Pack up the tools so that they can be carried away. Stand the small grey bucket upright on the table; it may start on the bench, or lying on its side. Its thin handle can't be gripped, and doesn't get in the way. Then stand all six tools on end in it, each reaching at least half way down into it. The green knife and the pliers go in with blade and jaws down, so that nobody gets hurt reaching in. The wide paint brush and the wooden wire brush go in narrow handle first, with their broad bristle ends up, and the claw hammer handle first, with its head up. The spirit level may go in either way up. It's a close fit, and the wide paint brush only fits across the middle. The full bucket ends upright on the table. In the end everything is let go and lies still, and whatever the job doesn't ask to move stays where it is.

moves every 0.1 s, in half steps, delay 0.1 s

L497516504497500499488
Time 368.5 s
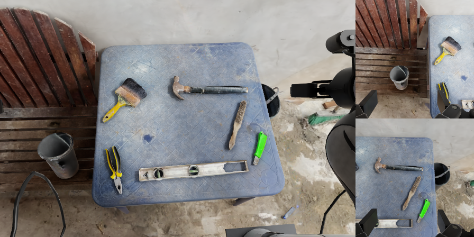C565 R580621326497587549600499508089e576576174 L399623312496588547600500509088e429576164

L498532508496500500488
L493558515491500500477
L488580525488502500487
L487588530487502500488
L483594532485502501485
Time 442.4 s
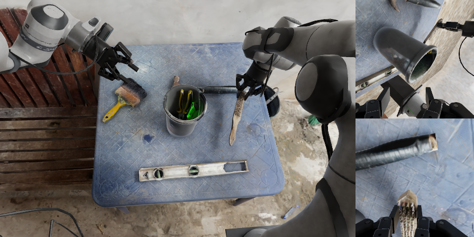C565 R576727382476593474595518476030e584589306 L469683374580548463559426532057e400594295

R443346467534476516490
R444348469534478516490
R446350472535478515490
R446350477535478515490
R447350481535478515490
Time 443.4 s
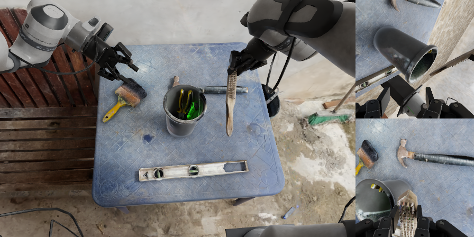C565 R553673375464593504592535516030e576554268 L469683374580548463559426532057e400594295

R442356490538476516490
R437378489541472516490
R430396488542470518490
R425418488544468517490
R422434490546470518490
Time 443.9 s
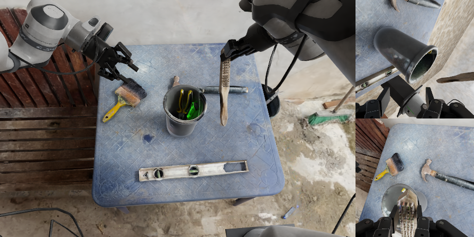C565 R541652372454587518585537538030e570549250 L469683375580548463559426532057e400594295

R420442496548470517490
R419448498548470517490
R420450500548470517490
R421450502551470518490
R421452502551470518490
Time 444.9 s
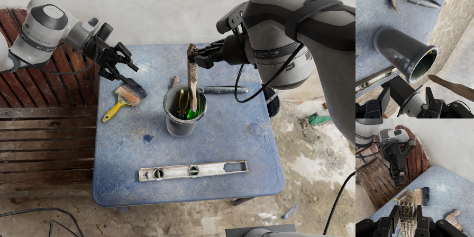C565 R515643366430563534558521578030e567548238 L469684375580548463559426532057e400594295

R461466517526488511490
R468466517522490511490
R472468520519492510490
R474468519519492510490
R472468520517490511490
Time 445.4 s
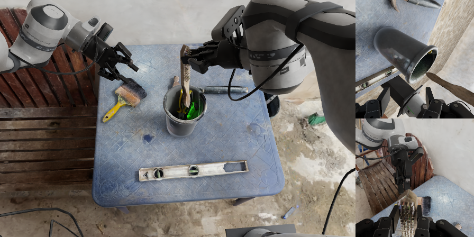C565 R511642365426557536552514584030e567548238 L469684375580548463559426532057e400594295

R469468519517490511490
R472468520516490512490
R476470522513492511490
R480470522510494510490
R484472525508496510490
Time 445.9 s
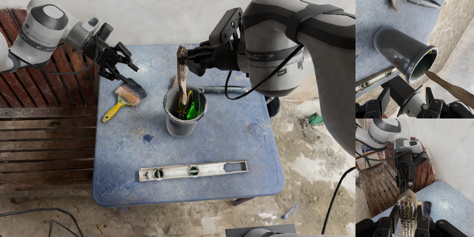C565 R508642364425554537549510586030e567548238 L469684375580548463559426532057e400594295

R484472525508496510490
R484472525508496510490
R486474524507498508490
R489480522503498505490
R492488518
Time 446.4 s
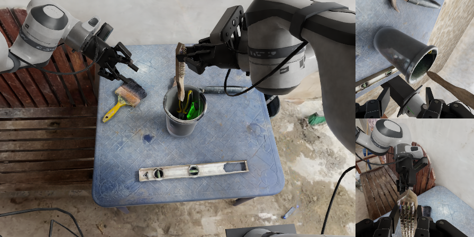C565 R507639365422551537548509587030e568548238 L469684375580548463559426532057e400594295

R495496512
R498502505
R500504500
R501504497
R502502495
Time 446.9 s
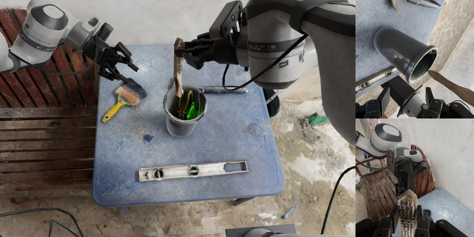C565 R506638368422550537547509588030e568548241 L469683375580548463559426532057e400594295

R502500495
R502500495
R502500495
R503500496
R503500496
R503500496
R503504496 L496510502502504504500
R504510495 L492518502504508507500
R503524494 L481542503511518517500
R503540494 L471564505517528527500
R504560495 L464582508523534533500
R502574499 L460590515525538537500
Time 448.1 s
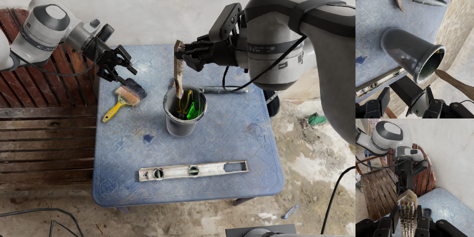C565 R506640367422550536547509588030e568548242 L467687373574554460565428524057e402594296

R500584504 L459596518526540538500
R501592506 L456598520527540540500
R500598509 L454598520527540540500
R501602511 L451596520527540540500
R501604511 L449592519525540541500
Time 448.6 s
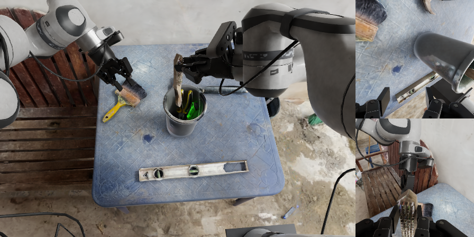C565 R506654366421550535545509589030e568549250 L461703374550574456582443497057e409597299

R501604511 L447592520526540543500
R502602512 L446590518527540542500
R501602515 L448590517527542542500
R501602518 L448588513525542541500
R500596521 L448582510524540539500
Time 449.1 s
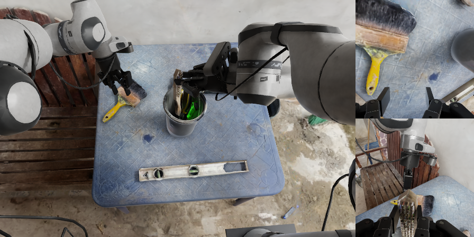C565 R507671365421550535545510589030e568552262 L453719376522590461589465469057e417598300

R500576521 L457562510517530532500
R497566520 L461552508515526528500
R497556520 L460544510516524525500
R496552518 L460542510515522524500
R497548515 L466536509512520523500
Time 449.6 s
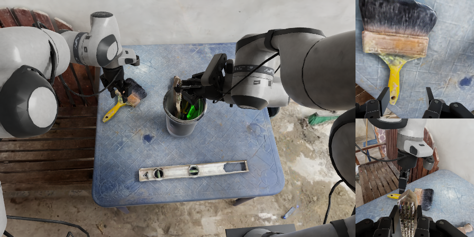C565 R507683366421550535545510589030e569556272 L448730377501595470586483452057e423599301

R499538514 L472526506510516518500
R498532513 L477520508509514516500
R498528513 L478518510509512516500
R497526511 L476518511507512517500
R497528511 L478518510507512517500
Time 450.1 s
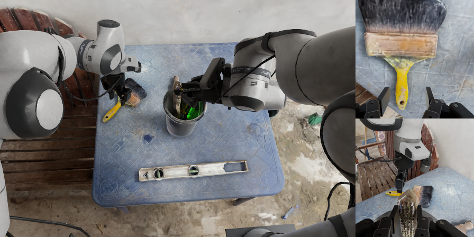C565 R507688366421550535546509589030e569559277 L446735377493596475583491444057e425599301

R499528510 L479520512509510516500
R499526510 L481518511508508514500
R499520510 L482514510505506513500
R499516510 L484508509504504511500
R497512511 L488506511504502511500
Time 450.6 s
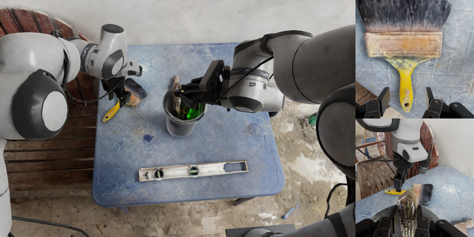C565 R507691366421550535546509589030e569560279 L444738377489597477580495441057e427599301

R496510509 L488504511505502509500
R498510508 L488504511505502509500
R501508506 L491504509504502507500
R503506505 L496502505
R504502503 L497502504
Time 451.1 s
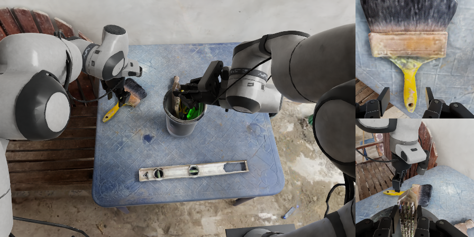C565 R506692367421550537547510588030e569561280 L443738378485597479580499439057e428599301

hold
hold
hold
hold
hold
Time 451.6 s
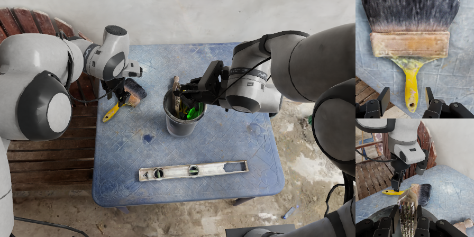C565 R506693368422550537547509588030e569561281 L443738378484597479580500439057e428600301

hold
R502498499500500500514 L503508501
R502496499500500500510 L502518499
R502498499500500500510 L500536496
L499552494
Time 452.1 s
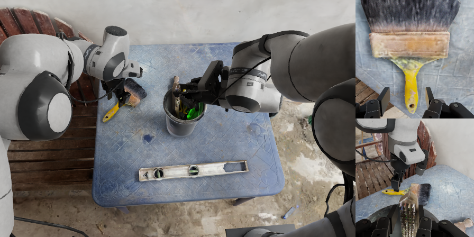C565 R507693368422550537547509588037e569561281 L443739378484597479579500439057e428600301

R505494493 L498556492
R512488489 L499554494
R529476482 L499538498
R542464473 L501524502
R538466470 L500510504
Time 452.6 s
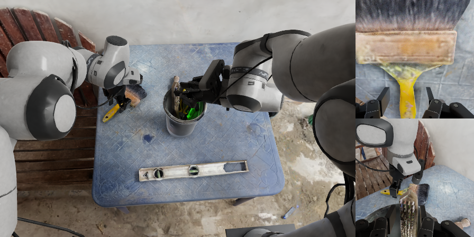C565 R508692369422550538548508587040e569561280 L442748376485597479579499439057e428605303

R538462461 L500502504
R532462458497496504500 L500498504
R529462457496496505500 L500498504
R525466459494496506500
R520470462494494506500
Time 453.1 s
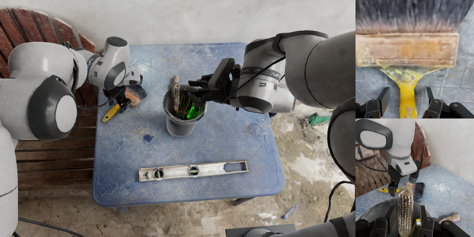C565 R515687367424551540550506587040e570557274 L442749377485597479580499439057e428606303

R516474462494494506500
R512478464495494507500
R513480466495496507500
R513480466494496506500
R513478466494496506500
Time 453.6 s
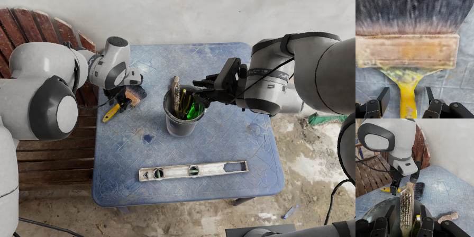C565 R518684365424551540550506587040e571555270 L443749377484597480579500439057e429606303

R508480468494494506500
R504482470494494506500 L499498498498498501460
R501486472494494506500 L499498498498498501460
R499490473494494506500 L499498498498500501460
R499492473494496506500 L500498496498500501460
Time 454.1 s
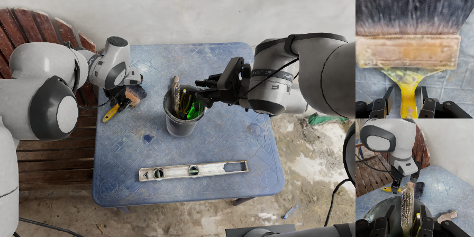C565 R520682364424551540550506587040e571554268 L442749377484597480580500440039e429606303

R500492475494496506500 L500498496498500501467
R500492479496496505500 L501498497498500501468
R501494486 L501500497498500501468
R501496493 L499500498500500500468
hold
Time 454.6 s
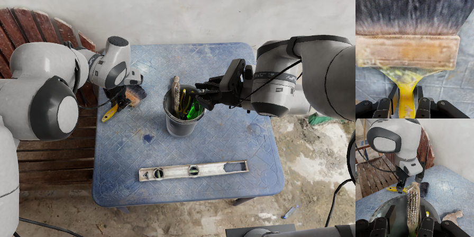C565 R520682361422550537548509588040e572554266 L442749377484596479580500440032e429606303

hold
hold
R497502504
R497502504
R497502504
R497502504
R497502504
R497502504
R497502504
R497502504
R497502504
R497502504
R497502504
R499502503
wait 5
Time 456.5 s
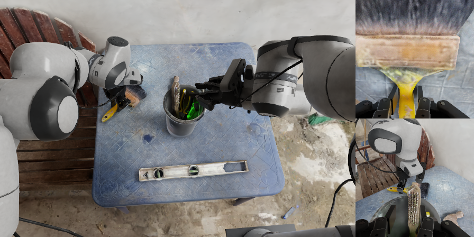C565 R520681361422550537547509588040e572553266 L442749377484596479580500440032e429606303

hold
hold
hold
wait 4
R492494507497496499507 L502488499
R483486511495492498507 L502476499
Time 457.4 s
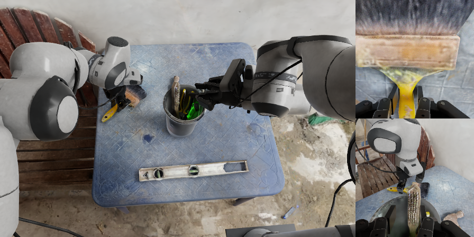C565 R520681361422550537547509588040e572554266 L442749377484597479580500440032e429606303

R461470524486482496514 L507444496509496500490
R441456534477474495507 L512412493515494499490
R432450542474472494513 L516386487525490500490
R427448546472472495507 L516372480530490502490
R435456540475474496506 L514376472529490503490
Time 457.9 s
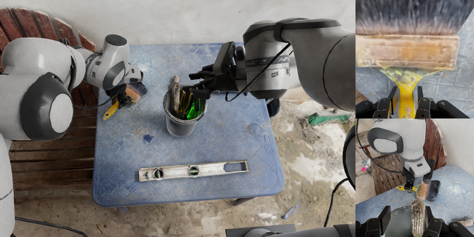C565 R512675365420556521536516592058e571554268 L444742378486598487582504443032e429598300

R432456542471470497500 L517370464534488504490
R427452546469466497500 L519366460540484503490
R420446553463464495500 L522358461547482502490
R416442559462462493500 L524350457549482503490
R414442563462462493500 L526346456549482503490
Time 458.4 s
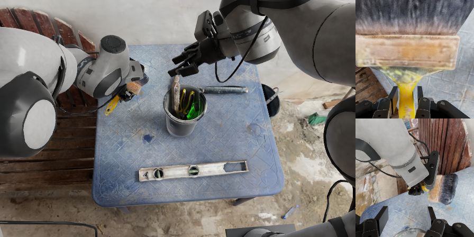C565 R499664372421561495517530594062e569559277 L449722375486598511586517453032e432578287

R413444566462460493500 L529344457548480501490
R417448568462460493500 L530346459550480500490
R421452568464462492500 L530348463551480497490
R445470557472472495500 L521386472538486498490
R459476554480478497500 L518402479530486497490
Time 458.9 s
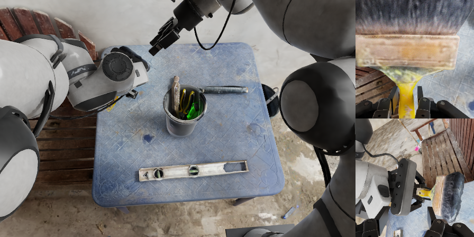C565 R483652379429560463497550587062e565574295 L454698369482590539590531469032e437561267

R473476547485484497500 L512416489526488497490
R482476533486486496500 L509424495525488500490
R482480526489488497500 L507428501523490501490
R485486519492490498500 L505436504520490503490
R491492512493494499500 L501440506517492502490
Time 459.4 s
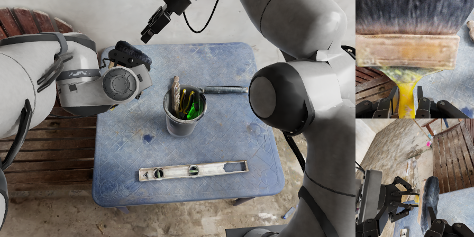C565 R478649386433557452490556582062e561591307 L457687365482585550592532479032e435555257

R497496506495496498500 L499446510515492503490
R502496504 L497448511515492503490
R504494500 L497450511515492503490
R503492496 L500450512516494505490
R503494496 L500450512515494506490
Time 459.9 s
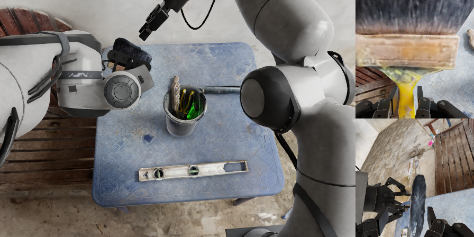C565 R477648387434557450488558581062e559597310 L458682364481582554593533483032e433554253

L500452513514494504490
L499456514512494505490
L495462516509496504490
L495466516509496504490
L495468516509496504490
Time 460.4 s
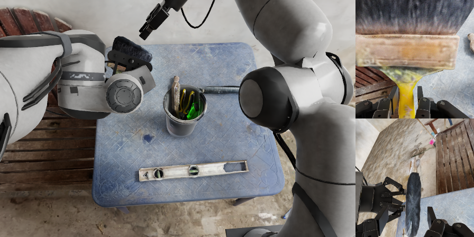C565 R477648387435556449488558580062e559599310 L459680363480580557593533485032e432553251

L496470518509496504490
L496470518507496505490
L498472517506498503490
L500478516
L500488513
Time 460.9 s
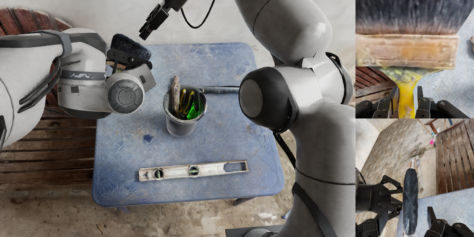C565 R477648387435556449488559580062e559599310 L458677364478578558593535488032e431552249

L500496509
L500504504
L501506502
L501506502
L501506502
L501506502
L501506502
L501506502
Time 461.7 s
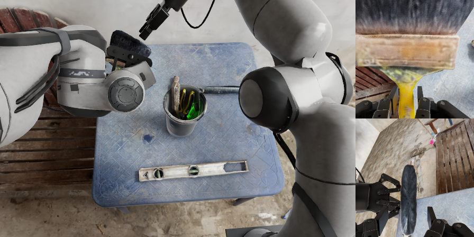C565 R477648387435556449488559580062e559599310 L458675365478577559593535488032e431552249

L501504502
hold
hold
hold
hold
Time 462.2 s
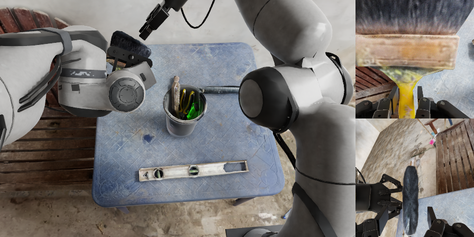C565 R477648387435556449488559580062e559599310 L458676365478578559593536488032e432552249

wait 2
R492506493
R483514486
R472524479
R464530476
R462530475
R467526477
R479516486
